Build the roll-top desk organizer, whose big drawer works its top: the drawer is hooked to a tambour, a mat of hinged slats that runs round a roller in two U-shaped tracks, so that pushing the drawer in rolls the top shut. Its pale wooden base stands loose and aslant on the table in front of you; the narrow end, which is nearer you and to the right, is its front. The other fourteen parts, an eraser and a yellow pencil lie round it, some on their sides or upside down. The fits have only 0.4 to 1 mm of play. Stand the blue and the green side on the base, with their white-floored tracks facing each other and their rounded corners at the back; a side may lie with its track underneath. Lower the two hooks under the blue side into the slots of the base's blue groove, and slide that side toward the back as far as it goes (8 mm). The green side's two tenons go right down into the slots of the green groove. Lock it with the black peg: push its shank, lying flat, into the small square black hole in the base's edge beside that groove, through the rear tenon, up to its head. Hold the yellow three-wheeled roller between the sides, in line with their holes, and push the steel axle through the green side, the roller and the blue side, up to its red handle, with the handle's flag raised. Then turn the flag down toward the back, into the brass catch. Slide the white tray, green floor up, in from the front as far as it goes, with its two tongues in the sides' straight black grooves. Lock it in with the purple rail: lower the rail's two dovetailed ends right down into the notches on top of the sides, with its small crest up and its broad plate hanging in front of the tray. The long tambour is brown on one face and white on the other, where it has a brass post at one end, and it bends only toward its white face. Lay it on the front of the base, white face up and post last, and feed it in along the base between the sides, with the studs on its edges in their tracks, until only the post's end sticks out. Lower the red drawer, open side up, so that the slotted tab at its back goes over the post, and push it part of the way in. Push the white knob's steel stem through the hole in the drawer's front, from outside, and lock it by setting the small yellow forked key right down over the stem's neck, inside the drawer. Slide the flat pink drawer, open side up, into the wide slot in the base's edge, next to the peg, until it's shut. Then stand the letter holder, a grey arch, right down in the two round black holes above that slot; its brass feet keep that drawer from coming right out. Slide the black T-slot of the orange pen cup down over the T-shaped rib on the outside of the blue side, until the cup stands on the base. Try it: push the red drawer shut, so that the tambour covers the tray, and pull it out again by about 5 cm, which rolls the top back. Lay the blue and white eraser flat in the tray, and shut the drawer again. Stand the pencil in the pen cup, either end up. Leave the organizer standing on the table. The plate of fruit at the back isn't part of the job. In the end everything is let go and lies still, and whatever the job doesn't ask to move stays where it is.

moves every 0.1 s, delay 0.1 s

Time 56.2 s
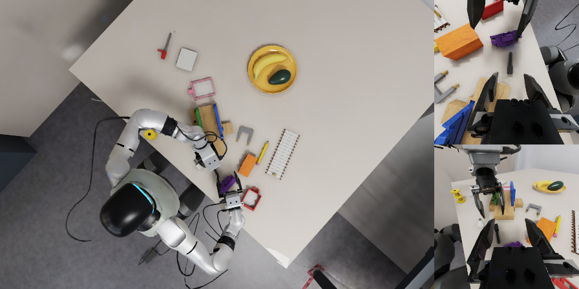C588 R509808236475518595597505525060e498775161 L496819244526580446411499455050e440769281

R501493494 L501508497500500501489
R502486489 L502516494500499500489
R502481488 L504521494500499500487
R501480491 L504521494501499500492
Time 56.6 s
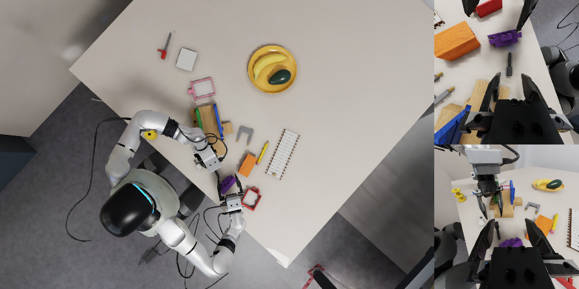C588 R510805232475520595597505524060e498772160 L496824242526580446411498455036e441772280

R501487496 L504516495
R500492500 L503513497
R499497502 L502508499
R499498501 L501505499
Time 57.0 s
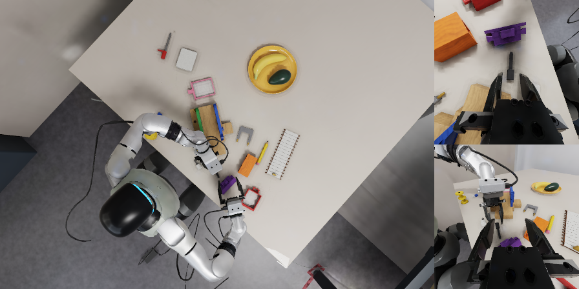C588 R510802231475519595597505524060e498769159 L497829240526580446411499455032e442774279

R500498501 L501502500500500500468
R500498501 L500501499500500500468
L500501499499500500483
L500501499499500500488
